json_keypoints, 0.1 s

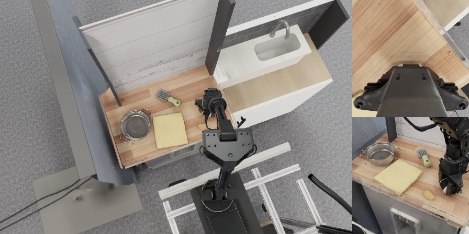R 261 -85 16, 0 0 -100, -68 -73 0, 33. Camera 42 108 975, 24 -9 -97, -34 -94 0
{"arm": {"points": [261.2, -84.4, 135.8, 279.3, -65.4, 15.8, 243.4, -104.2, 15.9]}}

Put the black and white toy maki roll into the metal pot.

{"arm": {"points": [263.2, -65.6, 161.1, 270.5, -58.8, 41.1, 256.9, -73.5, 41.1]}}
